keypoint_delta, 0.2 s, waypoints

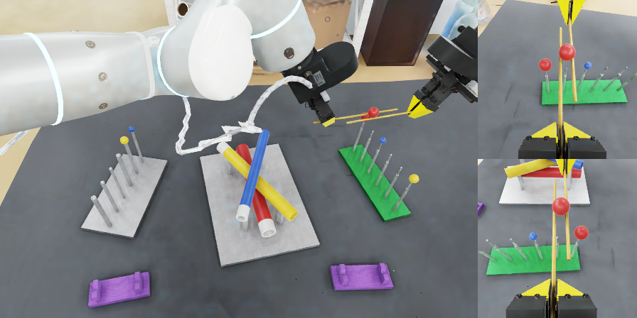R 350 446 513, -48 87 -11, -22 0 98, 3. L 167 444 488, 48 87 10, 21 -1 -98, 4. Camera 592, -1 75 66, 100 1 0

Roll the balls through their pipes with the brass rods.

R508514498500500504502500495 L510512500498500505500500496
